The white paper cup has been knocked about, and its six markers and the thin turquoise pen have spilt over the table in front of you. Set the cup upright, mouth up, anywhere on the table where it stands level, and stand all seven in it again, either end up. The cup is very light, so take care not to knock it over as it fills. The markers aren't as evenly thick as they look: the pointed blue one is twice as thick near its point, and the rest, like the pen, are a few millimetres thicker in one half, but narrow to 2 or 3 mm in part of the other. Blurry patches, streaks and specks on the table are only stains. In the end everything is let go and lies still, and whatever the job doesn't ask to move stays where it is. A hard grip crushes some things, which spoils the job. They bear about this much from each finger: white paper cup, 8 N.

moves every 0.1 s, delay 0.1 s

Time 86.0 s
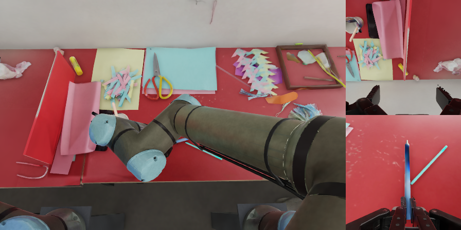C566 R503684306554583515526500403008 L399591327499589545400499500087

R499486500493501504493
R499482501490501506493
R500486501493501504493
R500486500493500504493
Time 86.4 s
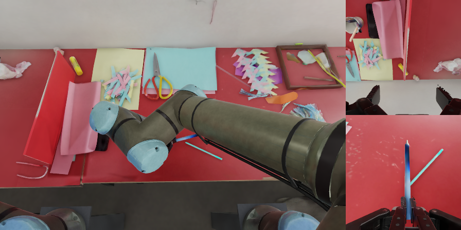C566 R502679306550586507526493404008 L399591327499589545400499500087

R500486500493501505493
R499483500491501507493
R500487500493501505493
R500486500493501504493
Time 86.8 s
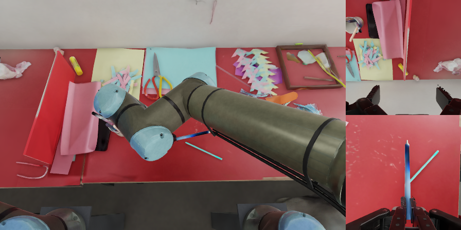C566 R502675305544590498526486404008 L399591327499589545400499500087

R500485500492501504493
R500482501491501506493
R500487500493501505493
R500487500493501505493
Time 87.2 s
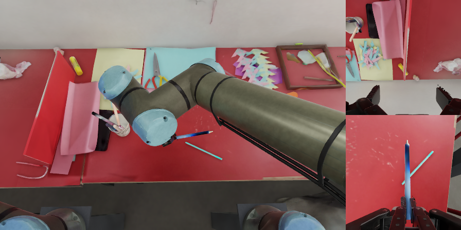C566 R502670305539591489526477406008 L399591327499589545400499500087

R500486500492501505493
R500482501491501506493
R500486500493501504493
R500492500496500502493
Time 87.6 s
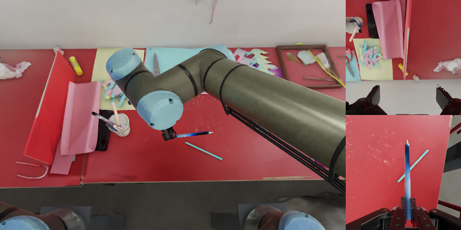C566 R502665305533592479526470408008 L399591327499589545400499500087

R500498500
hold
hold
hold
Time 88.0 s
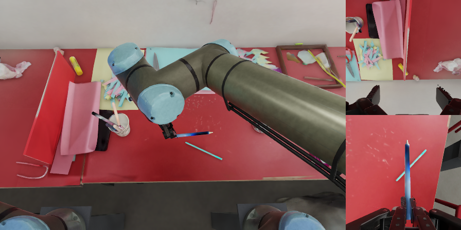C566 R502663305532592477527468409008 L399591327499589545400499500087

R499500500499500501493
R496500498496501504493
R490499495492501508493
R484498493488502513493
R477496493485502518493
R472492495483503523493
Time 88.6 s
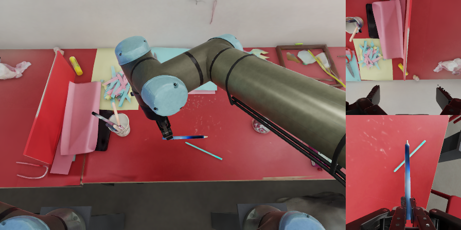C566 R498663303521592466530461413008 L399591327499589545400499500087

R466486498483503526493
R463479504484504529493
R460473511486506532493
R461467520489508534493
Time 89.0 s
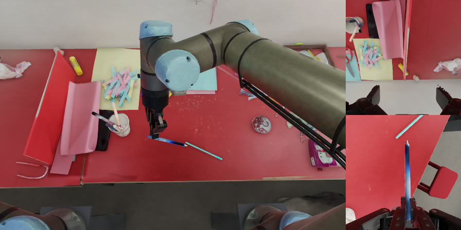C566 R485658303489584448540455420008 L399591327499589545400499500087

R462462528492510534493
R466458536495510534493
R471457541497511532493
R478458544500512529493
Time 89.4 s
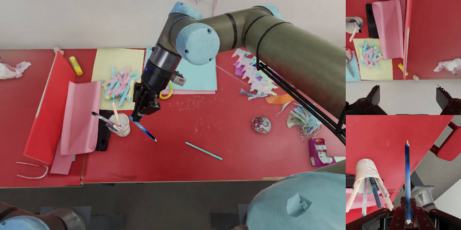C566 R472644313449565444548467419008 L399591327499589545400499500087

R484461543501512525493
R490467539502510520493
R494474531502508515493
R497484520502505509493
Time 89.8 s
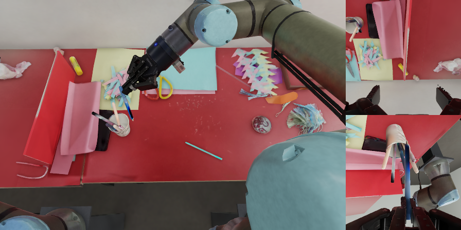C566 R466630328425547453544482412008 L399591327499589545400499500087

R499493508501503504493
R500498502
hold
hold
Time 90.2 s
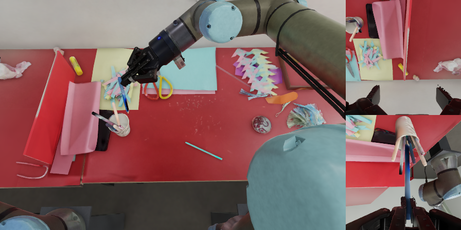C566 R466628332421543456541485410008 L399591327499589545400499500087

hold
R495503498
R491506495
R486509493
R490507494
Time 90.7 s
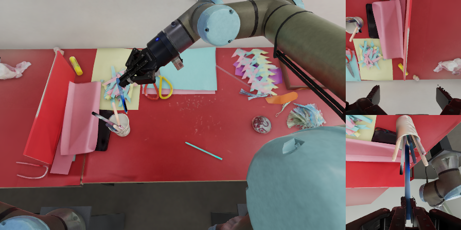C566 R464629331421543457541485410008 L399591327499589545400499500087

R491509495
R493511495
R491514495499499501493
R494515496
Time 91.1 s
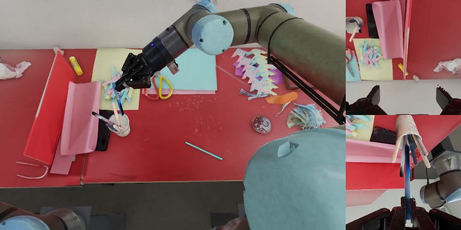C566 R461632329421543457541485410008 L399591327499589545400499500087

R495516497
R497514498
R498514499
R499515499
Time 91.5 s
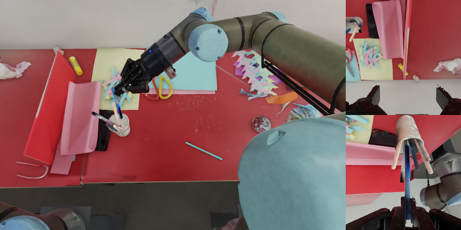C566 R459637329421542456542485410008 L399591327499589545400499500087

R499518499
R499518499
R499514499
R500514498
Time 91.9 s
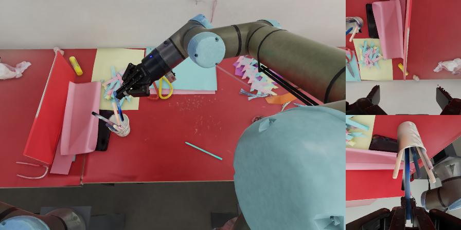C566 R459642329421542456542485410008 L399591327499589545400499500087

R500515498
R500518499
R499518500
R499514499
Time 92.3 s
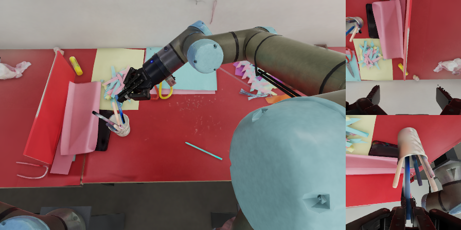C566 R459648329421542456542485410008 L399591327499589545400499500087

R500511499
R500508499
R500506499500500500519
R500504499500500500519
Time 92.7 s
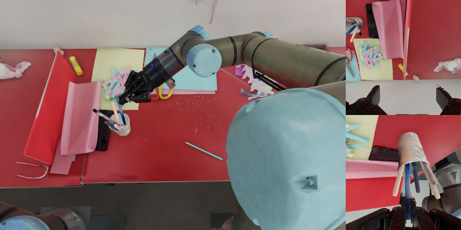C566 R459651329421542456542485410008 L399591327499589545400499500087

R500502499500500500519
R499501499500500500508
R499500499
R500500499
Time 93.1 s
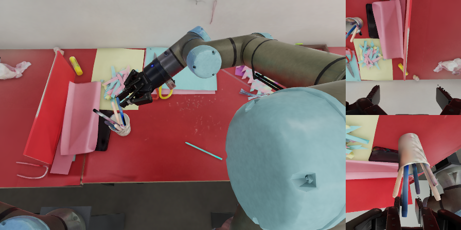C566 R459652329421542456542485410027 L399591327499589545400499500087

hold
hold
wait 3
R503496502
R506491504
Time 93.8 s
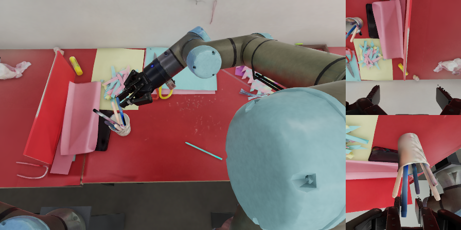C566 R459652328421542456542485410027 L399591327499589545400499500087

R509487506
R510486506
R507491505
R504490503498499493500
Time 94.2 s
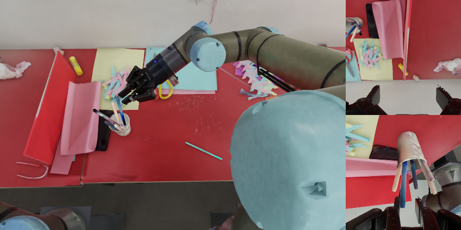C566 R462648330421542456542485411027 L399591327499589545400499500087

R501488501495498486500
R501484500492498480500
R501484499492498480500
R501484500492498480500
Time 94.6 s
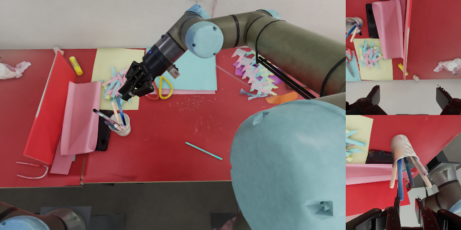C566 R463643330430552451540472413027 L399591327499589545400499500087

R501484500492497481500
R500491500495498488500
R500497500498499495500
hold
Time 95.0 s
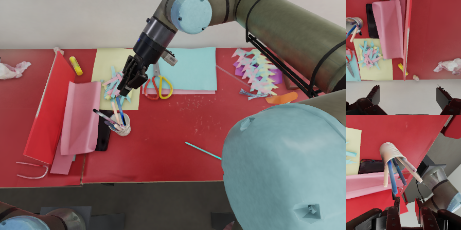C566 R463638330443561445535458417027 L399591327499589545400499500087

hold
hold
R501503498499500498500
R505510492498500494500
R511520484497500488500
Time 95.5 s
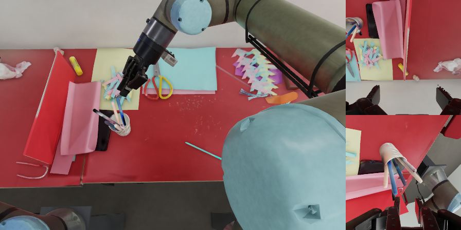C566 R463639330443561445535457417027 L399591327499589545400499500087

R518530476496500482500
R524536471496500476500
R531542467497500471500
R538545466498501467500
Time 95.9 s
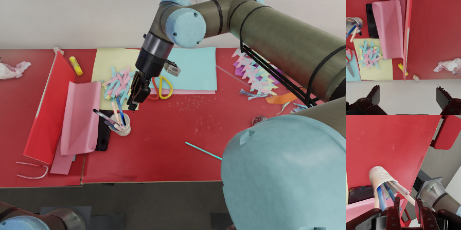C566 R472652320462572441520444419027 L399591327499589545400499500087

R544545467500503465500
R548543470503504463500
R551540474507505463500
R553536478510505463500
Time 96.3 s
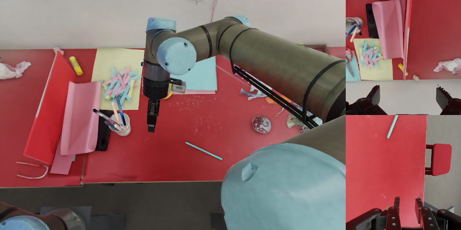C566 R486666310491582443495443418027 L399591327499589545400499500087

R553531483513506464500
R551525488515506466500
R547519493517506470500
R542514496517505474500
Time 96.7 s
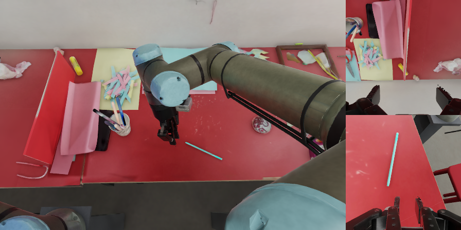C566 R505677304526586457467466412027 L399591327499589545400499500087

R536509499517504478500
R529505500515504483500
R521502501512503488500
R512501501507502493500
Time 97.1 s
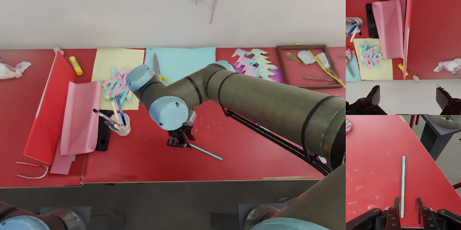C566 R518680303546584472456494410027 L399591327499589545400499500087

R505501501503500496500
hold
hold
hold
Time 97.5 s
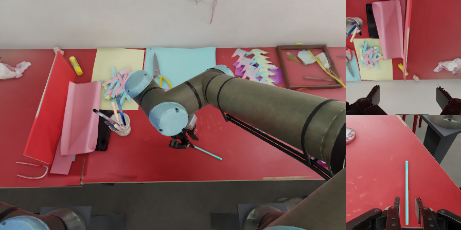C566 R520681303550583475456500410027 L399591327499589545400499500087

hold
R497505501
R494510503
R494509503
R497510502
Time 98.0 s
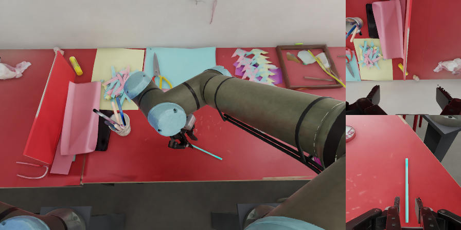C566 R519683304551583475456500410027 L399591327499589545400499500087

R499512500
R500510500
R500508499
R500506500
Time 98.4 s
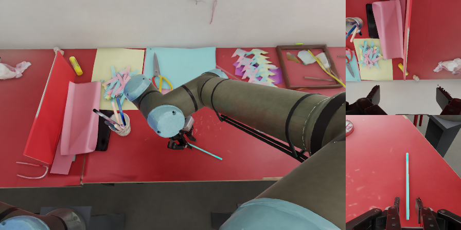C566 R518686304551583475456500410027 L399591327499589545400499500087

R500507500
R500504500
R500502499500500500474
R500501499500500500474
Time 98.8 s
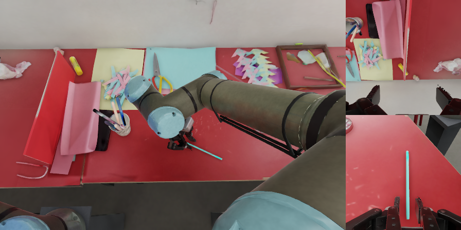C566 R518688304551583475456500410026 L399591327499589545400499500087

R500501500500500500475
R500501500500500501491
R500500500500500500495
hold
